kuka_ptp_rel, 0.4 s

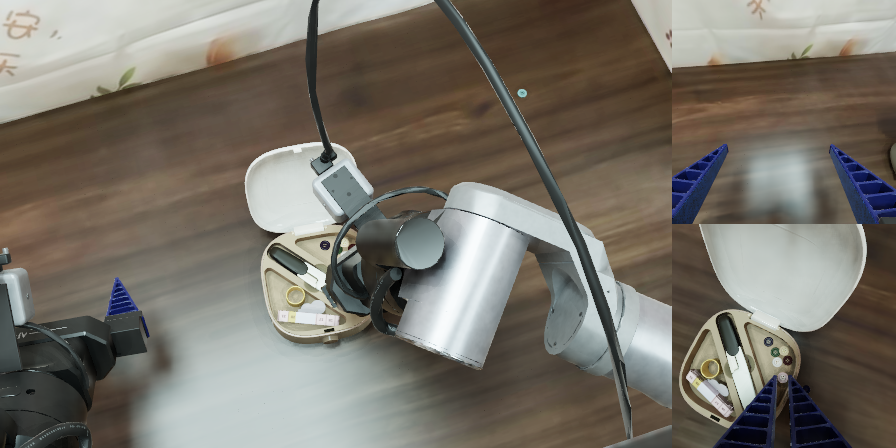R joints -32 -24 39 -105 -19 82 -58, 403 -71 58, 45 16 -88, 34 -94 0, 14. L joints 4 8 0 -120 14 53 95, 439 218 115, 81 -13 -57, -14 -99 2, 103. Camera 153 38 881, 34 -11 -94, -31 -95 0

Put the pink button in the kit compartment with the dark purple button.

R: PTP_REL {A1 4.54, A2 -3.20, A3 -1.51, A4 -7.69, A5 1.46, A6 3.47, A7 3.89}
R: GRIP(21.4)
